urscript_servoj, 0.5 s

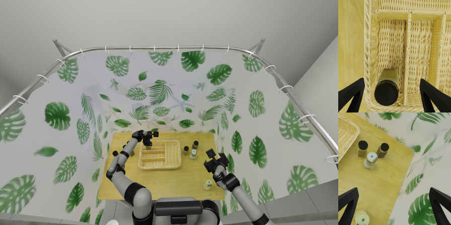R joints -135 108 -115 -142 78 48 9, 274 -257 411, 77 -2 -64, 30 -87 38, 89. L joints -51 40 -46 -81 -2 21 -74, 544 167 177, 0 -34 -94, -100 -2 0, 70. Camera -66 33 1265, 65 -3 -76, -5 -100 -1
servoj([-2.3637, 1.8910, -2.0026, -2.4724, 1.3588, 0.8441, 0.1642]) # right
rq_move(2) # right
servoj([-0.8902, 0.7066, -0.8001, -1.4111, -0.0291, 0.3684, -1.2894]) # left
rq_move(55) # left

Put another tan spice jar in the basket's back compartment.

servoj([-0.9093, 0.5915, -0.8773, -1.5246, -0.0009, 0.6248, -1.1993]) # left
rq_move(51) # left
